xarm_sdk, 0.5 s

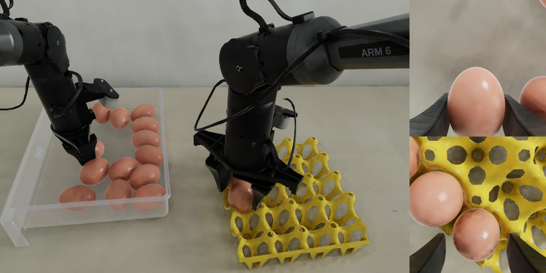R 337 -59 66, -1 0 -100, -60 -80 1, 53. L 460 221 26, -2 -9 -100, -85 -53 7, 42. Camera 14 3 457, 75 -1 -66, -1 -100 1
right.set_servo_cartesian([337.5, -58.6, 65.6, 179.6, 0.1, -36.7])
right.set_gripper_position(456)
left.set_servo_cartesian([460.1, 220.5, 26.3, 176.1, -3.5, -57.8])
left.set_gripper_position(360)

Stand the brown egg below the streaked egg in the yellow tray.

right.set_servo_cartesian([339.0, -53.2, 116.4, 188.1, -1.8, -32.4])
right.set_gripper_position(454)
left.set_servo_cartesian([447.5, 194.4, 102.4, 174.3, -8.9, -40.4])
left.set_gripper_position(307)
